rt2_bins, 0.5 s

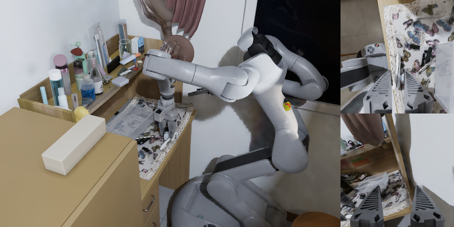R 327 -264 174, 91 0 -41, -12 -96 -27, 118. L 372 42 66, 0 0 -100, 99 -16 0, 44. Camera -124 1236 1090, 31 -77 -56, -93 -37 0

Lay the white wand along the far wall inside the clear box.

0 128 128 128 128 128 128 3 122 129 124 129 130 107 163
